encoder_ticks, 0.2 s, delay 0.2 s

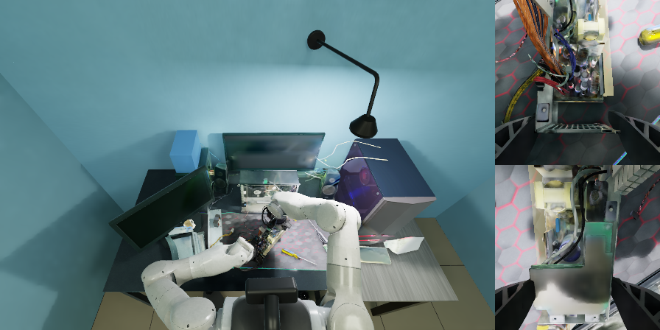R joints -159 80 120 -79 33 -1 44, 476 -118 54, 7 -6 -100, 69 72 0, 68. L joints 44 -47 -12 -121 -100 51 55, 334 19 40, 30 -29 -91, -69 -72 0, 67. Camera -50 56 1165, 65 -1 -76, -3 -100 -1
234,2957,3417,1145,2428,2039,2544,68,2543,1514,1911,674,909,2631,2672,67

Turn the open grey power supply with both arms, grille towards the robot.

227,2985,3413,1175,2367,1950,2535,26,2540,1464,1952,651,805,2489,2857,27
